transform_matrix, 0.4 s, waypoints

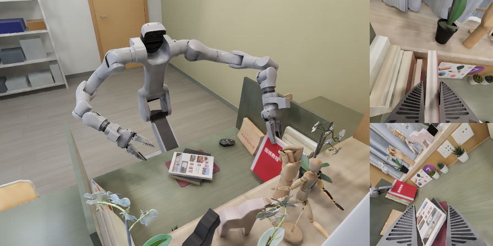R 261 -232 192, 68 61 -40, 14 -65 -75, 73. L 548 338 253, 61 -22 -76, -2 -97 26, 36. Base. Camera 1090 -470 948, -73 39 -56, 47 88 0
right matrix: 0.720 0.137 0.681 0.261 -0.455 -0.648 0.611 -0.232 0.524 -0.750 -0.404 0.192; gripper: 0.073
left matrix: 0.789 -0.025 0.614 0.548 0.138 -0.967 -0.216 0.338 0.598 0.255 -0.759 0.253; gripper: 0.036
base: 0.000 0.000 0.000

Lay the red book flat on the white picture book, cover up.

right matrix: 0.719 0.139 0.681 0.261 -0.454 -0.647 0.613 -0.232 0.525 -0.750 -0.402 0.192; gripper: 0.075
left matrix: 0.779 -0.015 0.626 0.438 0.141 -0.970 -0.198 0.339 0.611 0.242 -0.754 0.282; gripper: 0.000
